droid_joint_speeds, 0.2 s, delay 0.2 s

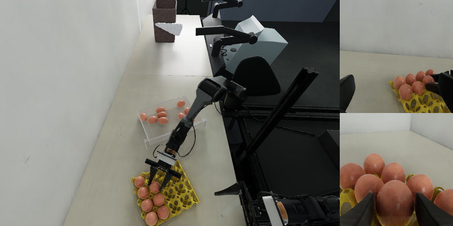R joints 44 144 -89 -37 -43 23, 395 192 65, 37 90 -25, 93 -38 1, 45. L joints 6 1 1 -2 10 -3, 185 309 224, 99 8 -12, 9 -99 5, 98. Camera 330 399 736, 3 -66 -75, -100 -5 0

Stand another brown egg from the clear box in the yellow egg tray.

[0.03, -0.18, 0.15, 0.12, 0.11, -0.09, 0.47, 0.00, 0.00, 0.00, 0.00, 0.00, 0.00, 0.00]
